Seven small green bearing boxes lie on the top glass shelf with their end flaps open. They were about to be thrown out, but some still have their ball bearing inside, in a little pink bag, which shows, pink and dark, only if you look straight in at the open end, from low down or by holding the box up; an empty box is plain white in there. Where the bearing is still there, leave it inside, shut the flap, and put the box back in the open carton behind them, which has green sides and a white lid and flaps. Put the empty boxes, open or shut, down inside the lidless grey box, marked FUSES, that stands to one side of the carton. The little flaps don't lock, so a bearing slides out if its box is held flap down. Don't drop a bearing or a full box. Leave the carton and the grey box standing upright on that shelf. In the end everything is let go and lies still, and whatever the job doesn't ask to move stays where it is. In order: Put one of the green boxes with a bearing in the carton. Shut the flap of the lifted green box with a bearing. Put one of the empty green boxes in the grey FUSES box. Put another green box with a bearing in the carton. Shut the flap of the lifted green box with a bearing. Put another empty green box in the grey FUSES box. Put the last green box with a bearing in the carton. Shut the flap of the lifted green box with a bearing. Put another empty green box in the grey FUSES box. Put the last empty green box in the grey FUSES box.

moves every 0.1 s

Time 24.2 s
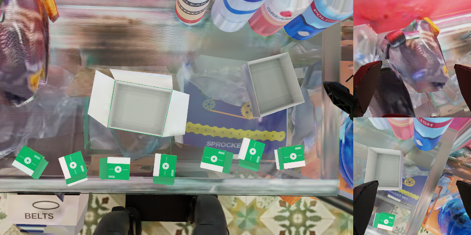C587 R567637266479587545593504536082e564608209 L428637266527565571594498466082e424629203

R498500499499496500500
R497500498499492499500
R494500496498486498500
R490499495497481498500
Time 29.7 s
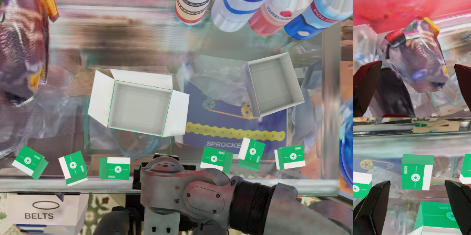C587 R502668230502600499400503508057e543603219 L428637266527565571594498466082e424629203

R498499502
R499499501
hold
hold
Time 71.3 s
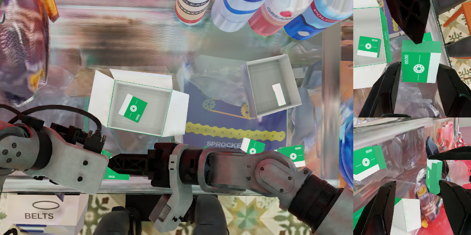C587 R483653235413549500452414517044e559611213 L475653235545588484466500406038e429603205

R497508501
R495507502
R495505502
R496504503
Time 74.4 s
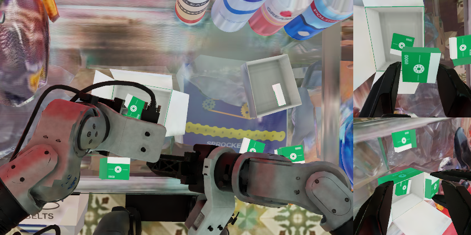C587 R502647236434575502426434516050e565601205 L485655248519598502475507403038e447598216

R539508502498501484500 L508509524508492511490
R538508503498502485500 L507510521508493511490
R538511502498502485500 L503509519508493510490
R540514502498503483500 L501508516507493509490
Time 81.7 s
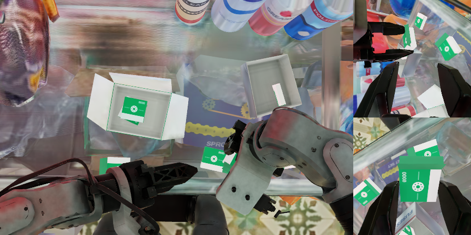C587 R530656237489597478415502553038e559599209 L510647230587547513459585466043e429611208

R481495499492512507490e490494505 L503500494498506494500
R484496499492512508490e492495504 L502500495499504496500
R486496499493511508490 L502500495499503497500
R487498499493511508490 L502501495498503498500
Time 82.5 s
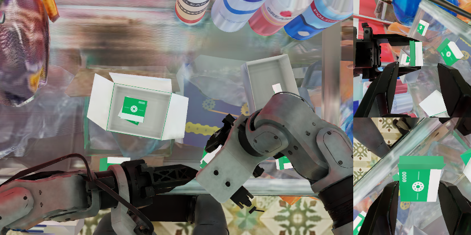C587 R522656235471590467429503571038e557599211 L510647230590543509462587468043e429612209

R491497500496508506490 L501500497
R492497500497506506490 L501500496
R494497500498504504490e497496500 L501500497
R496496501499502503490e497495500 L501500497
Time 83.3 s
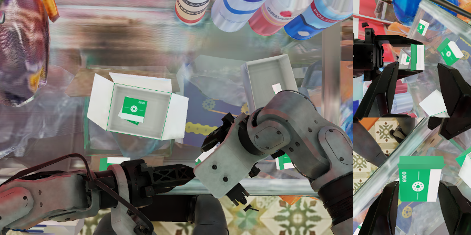C587 R520656235465587465434503575038e556599211 L510647230590543509462587468043e429612209

R497496501 L501500497
R497496501 L501500496
R498497501 L501500496
R498497501 L501500496
R498497501 L501500496
R498497501 L502500496
R498497501 L502500496
R498497501 L501500497
R498497501 L501500498
R499498501 L501500498
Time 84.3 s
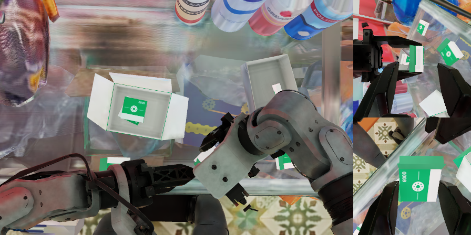C587 R520655235464587466434503575038e556598211 L510647230590543509462587468043e429612209

L501500498
L501501497
L501501497
L501500497
L501500497
L501500497
L501500497
L501500497
L501501497
R504500504503503499490 L501501498
R507500508506506497490
R517502517510511494490
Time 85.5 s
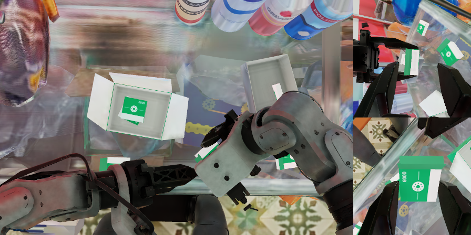C587 R521654238463589472438499579038e557597210 L510647230590543509462587468043e429612209

R526504523512514491490
R531505528512514491490
R532505530511512491490
R531505530510511491490
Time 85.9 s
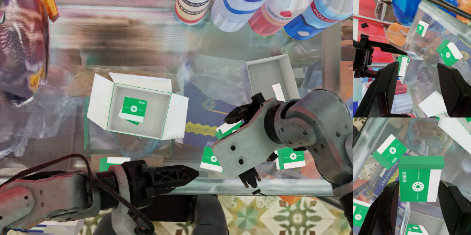C587 R530654248468594491451491587038e558597209 L511647229590543509462587468043e429612209

R532506530510512490490
R533508530511512490490
R527508524509510491490
R525510522509510490490
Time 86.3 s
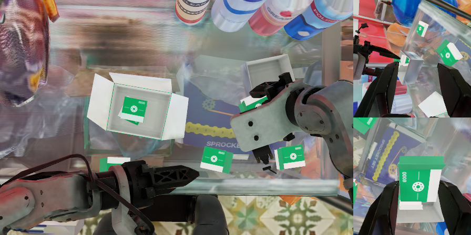C587 R539656257476597507462484591038e558598209 L511647229590543508462587468043e429612209

R525511522511512488490
R524512520511513487490
R520511516510512487490
R513514514506507491490
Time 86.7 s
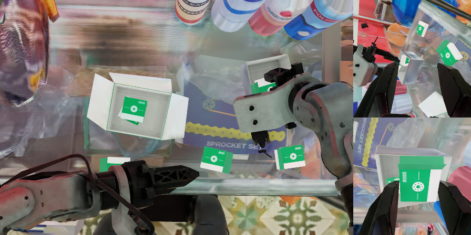C587 R545659264490597522473476593038e557598210 L511647229590543508462587468043e429612209

R508517512503504494490
R506519512502501496490
R504516512502501497490
R503513511
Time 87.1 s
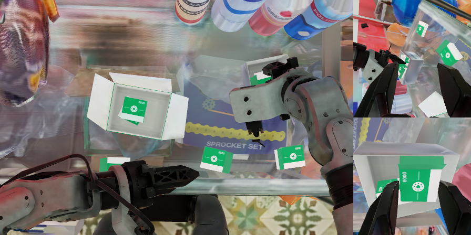C587 R546666268494597524473475593038e555601213 L511647229590543508462587468043e429612209

R502507507e500510504
R504509503
R505511501
R506513502498500497490
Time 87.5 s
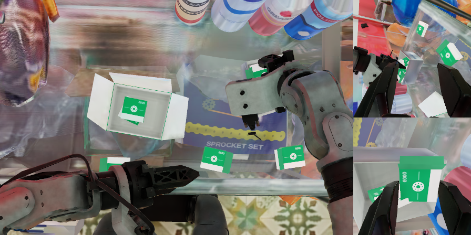C587 R545666271492596527474472592038e555603214 L511647229590543508462587468043e429612209

R507516501497500497490
R507516499497500497490
R506517496497500497490
R506517495496500497490
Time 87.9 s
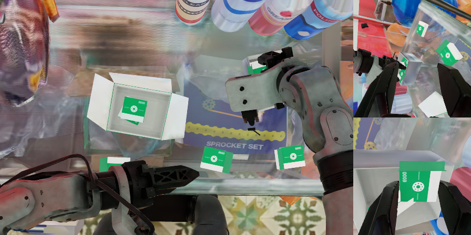C587 R545668272492596526474472592038e554606216 L511647229590543508462587468043e429612209

R505512497498500498514
R505512496498500498505
R504510495497499498500
R503504499
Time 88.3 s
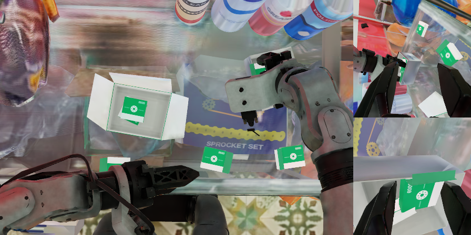C587 R546671271492597525474474593043e554607216 L511647229590543508462587468043e429612209

R504502500
R503502500
R503502499
R503502499
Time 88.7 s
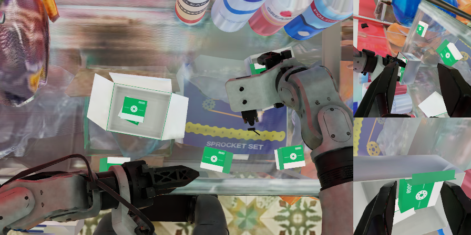C587 R546671271493597524473475593043e553607216 L511647229590543508462587468043e429612209

R503502499
R503502499
R503502499
R503502499
R503501499
R503501499
R503501500
R503501500
R504501500
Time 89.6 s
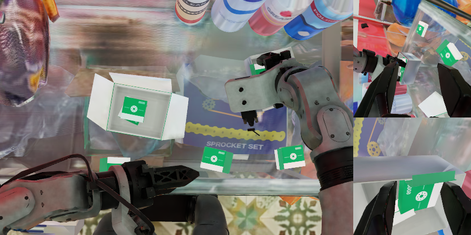C587 R546671271493597524473475593043e553607216 L511647229590543508462587468043e429612209

R503501500
R503501500
R503501500
R503501500
R503501499
R503501499
R502501499
R502501500
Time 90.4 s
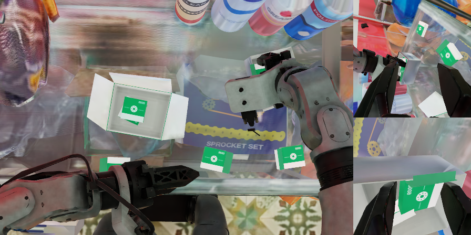C587 R546671271493597524473475593043e553607216 L511647229590543508462587468043e429612209

R502501500
R502501500
R502501500
R502500500
R502500500
R502501499
R502501500
R502501500500500499492
R502500500500500499492
R502500500500500499494
R502501500500500499495
R502501500500500499495
R502500500500500499505
hold
R501500502
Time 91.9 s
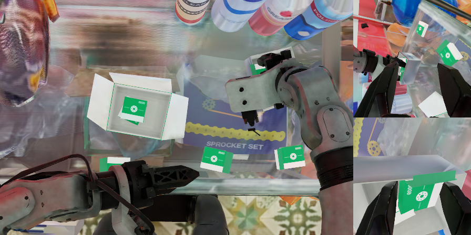C587 R546671271494597524473475593041e553607216 L511647229590543508462587468043e429612209

R500499504
R501493505
R499487505
R499486504
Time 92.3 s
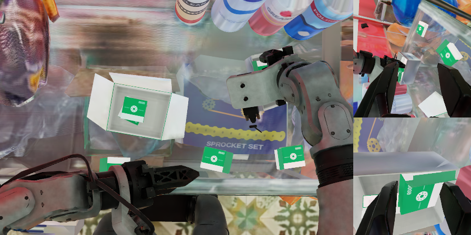C587 R547669273495597523473476593041e552607217 L511647229590543508462587468043e429612209

R498486503
R498491502
R498495501
R500497501
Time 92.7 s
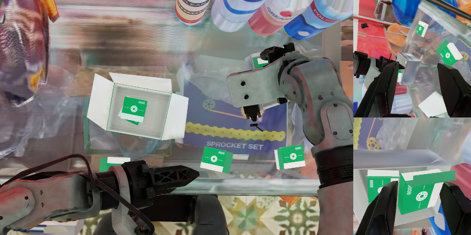C587 R546667273495597523472476593041e552606217 L511647229590543508462587468043e429612209

R500497501
R500497501
R500498501
R499497501
R499497501
R500498501
R500498501
R500498501
R500498501
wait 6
R504499501
R509499502
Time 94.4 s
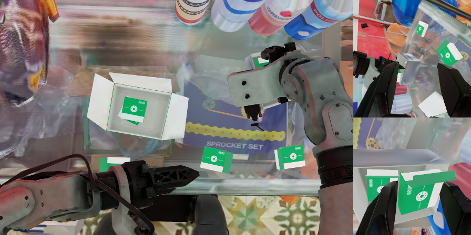C587 R547666273495597524473476593040e552607217 L511647229590543508462587468043e429612209

R513502503
R515506503
R512506503
R507504502
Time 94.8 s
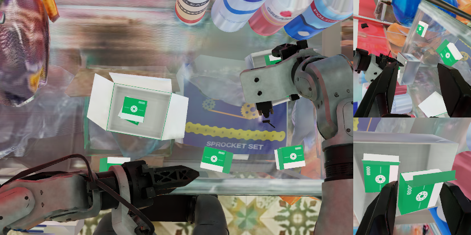C587 R551667275495597524473475593040e553610217 L511647229590543508462587468043e429612209

R503505501
R501508500
R501510499
R501508500
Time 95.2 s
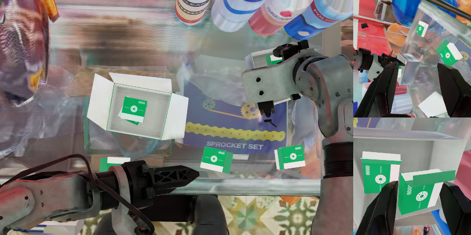C587 R552669275495597524473475593040e552612218 L511647229590543508462587468043e429612209

R500508500
R500507500
R500506500500500500514
R500504499
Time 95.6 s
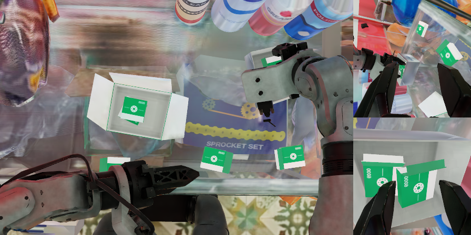C587 R552671275494597524473475593049e552613218 L511647229590543508462587468043e429612209

R500503499500500499496
R499503499499500499490
R501502499499500499495
R503501499
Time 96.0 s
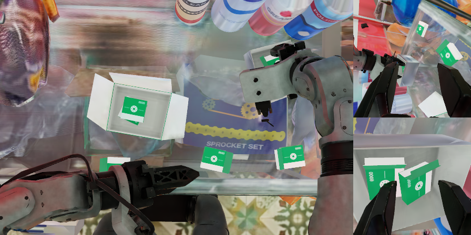C587 R551671275494597524473475593043e552613218 L511647229590543508462587468043e429612209

R502502499
R502502499
R502502499
R500503498
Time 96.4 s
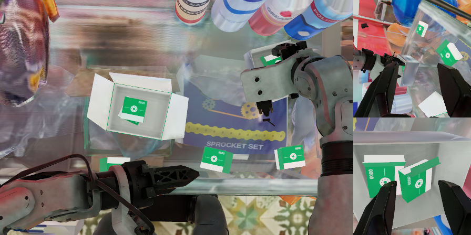C587 R552671275495597525473475593043e552613218 L511647229590543508462587468043e429612209

R500503498
R500503498
R501502499
R501502499
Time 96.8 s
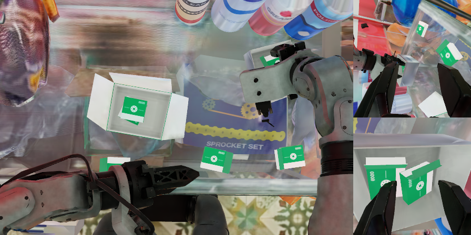C587 R552671275494597524473475593043e552613218 L511647229590543508462587468043e429612209

R502501499
R502501499
R501502499
R501502499
R501501499
R501501499
R502501500
R502501500
R502501500
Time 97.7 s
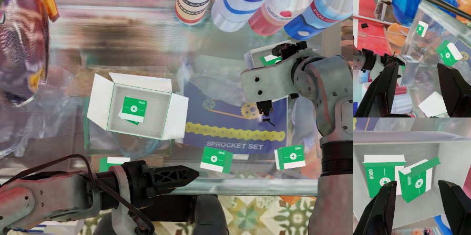C587 R552671275495597525473475593043e552613218 L511647229590543508462587468043e429612209

R500502498
R500503498
R500503498
hold
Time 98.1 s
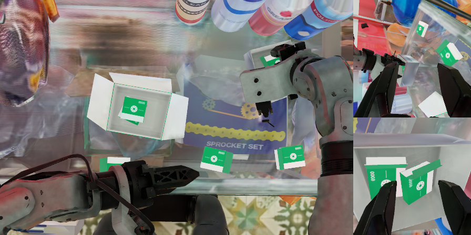C587 R552671275494597524473475593043e552613218 L511647229590543508462587468043e429612209

hold
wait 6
R500501502500500500482
R499500505500500500482
R499499506501500500490
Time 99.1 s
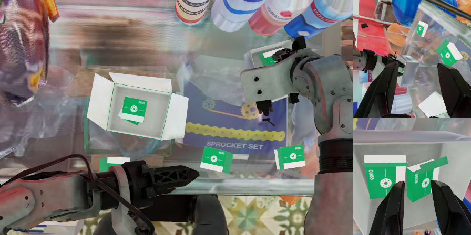C587 R552672275496597524473476593026e551614218 L511647229590543508462587468043e429612209

R497498505
R498499502
R498499501
R498498494
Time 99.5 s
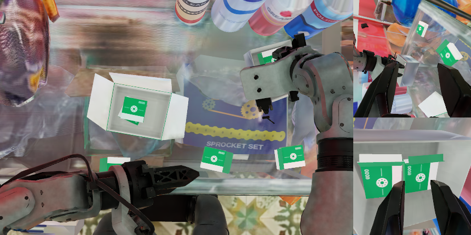C587 R552671276495597525473475593026e551614218 L511647229590543508462587468043e429612209

R498497488
R498498484499500500517
R499501484498499499517
R499500487499499499509
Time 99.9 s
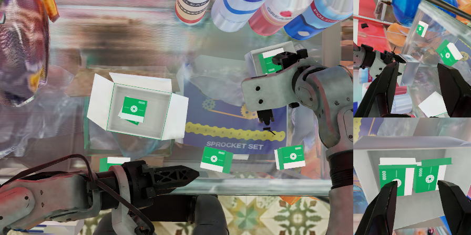C587 R552670271494597524473475593041e555608215 L511647229590543508462587468043e429612209

R499499490
R500499491
R500500495
R499499495
